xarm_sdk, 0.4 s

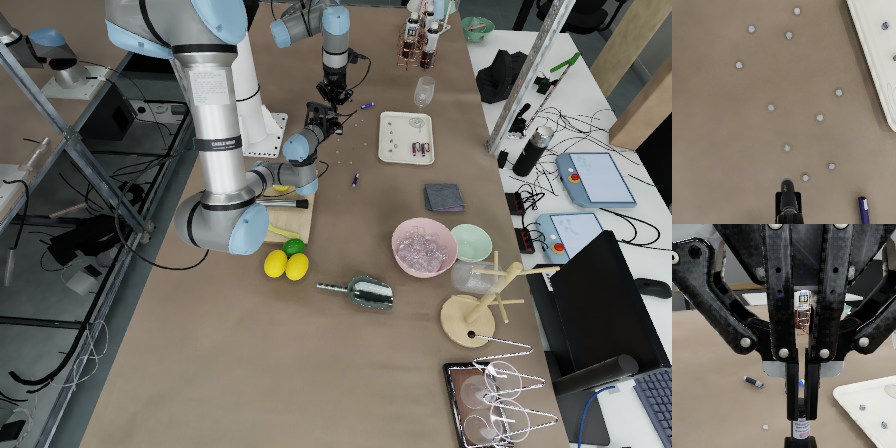R 348 -100 174, 34 88 -35, 93 -36 0, 12. L 349 -97 223, 0 0 -100, 93 -36 0, 7. Camera 417 -1132 1011, -3 57 -82, 100 6 0
right.set_servo_cartesian([348.1, -99.7, 174.5, 179.9, -69.8, 69.2])
right.set_gripper_position(113)
left.set_servo_cartesian([349.2, -96.6, 223.1, -179.9, -0.1, 68.8])
left.set_gripper_position(71)

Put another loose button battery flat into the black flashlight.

right.set_servo_cartesian([347.9, -99.8, 174.4, 179.8, -69.8, 69.3])
right.set_gripper_position(3)
left.set_servo_cartesian([348.4, -96.9, 222.6, -179.9, -0.1, 68.8])
left.set_gripper_position(200)
